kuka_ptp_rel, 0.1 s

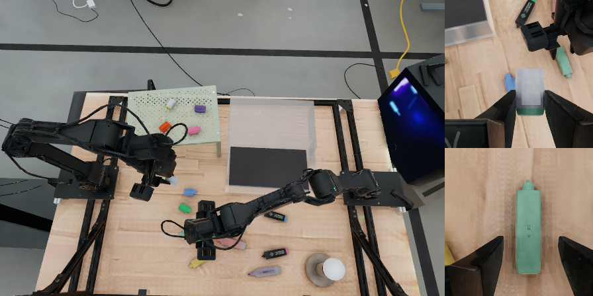R joints 19 141 115 -36 8 14, -163 99 31, -2 48 -88, 100 4 0, 45. L joints -5 72 74 -65 6 9, -41 173 242, -12 -43 -89, -97 26 1, 22. Camera -292 5 1032, 40 2 -91, 3 -100 -1

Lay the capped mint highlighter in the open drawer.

R: PTP_REL {A1 0.06, A2 0.40, A3 -0.13, A4 0.49, A5 0.07, A6 0.22}
R: GRIP(36.0)
L: GRIP(0.0)
